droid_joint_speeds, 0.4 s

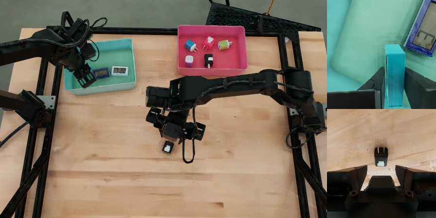R joints -1 126 99 -52 -29 -69, -66 2 67, -47 16 -87, -33 -94 1, 53. L joints 53 78 38 -41 -6 17, 188 330 38, 17 -2 -98, -80 -59 -13, 16. Camera -224 27 899, 29 0 -96, 2 -100 0

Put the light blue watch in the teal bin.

[0.01, 0.02, -0.01, 0.04, 0.01, -0.02, 0.35, -0.01, 0.01, -0.01, 0.01, -0.01, -0.02, 0.60]
